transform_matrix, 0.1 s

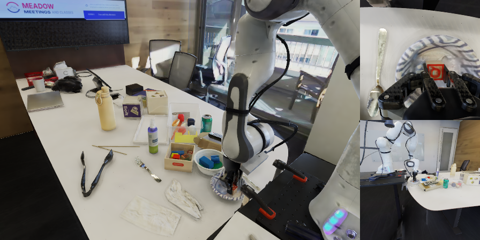R 329 -26 19, -14 -1 -99, -3 100 0, 30. Camera 12 542 648, 67 -58 -46, -65 -76 2
matrix: -0.990 -0.033 -0.135 0.329 -0.033 0.999 -0.005 -0.026 0.135 -0.001 -0.991 0.019; gripper: 0.030

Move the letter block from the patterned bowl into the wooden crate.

matrix: -0.990 -0.033 -0.135 0.330 -0.033 0.999 -0.005 -0.025 0.135 -0.001 -0.991 0.030; gripper: 0.000
